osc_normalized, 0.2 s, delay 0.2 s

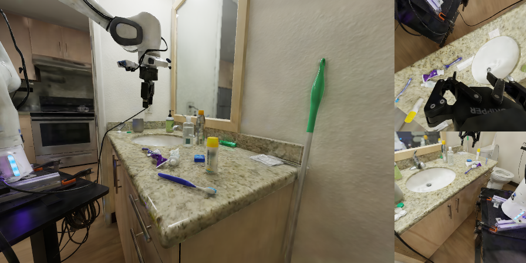R 357 -324 206, 13 17 -98, 86 47 19, 88. Camera -183 -800 200, 91 38 -15, 39 -92 3

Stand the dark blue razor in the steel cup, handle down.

[-0.121, -0.089, -0.246, 0.317, 0.081, -0.505, -0.99]
